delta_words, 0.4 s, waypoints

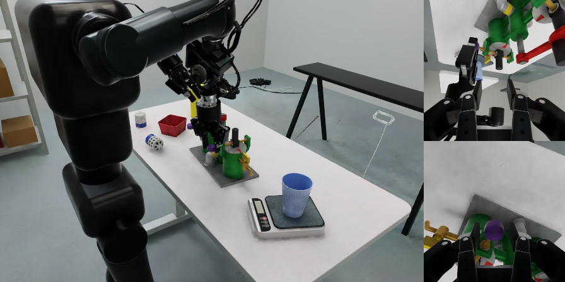R 0 518 912, 6 100 7, -79 0 62, 45. L -53 380 1009, 61 71 -36, 52 -1 86, 39. Camera 652, 0 48 88, 100 0 0

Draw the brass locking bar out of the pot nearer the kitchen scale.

R left 2 up 2 close 45 L right 0 close 1
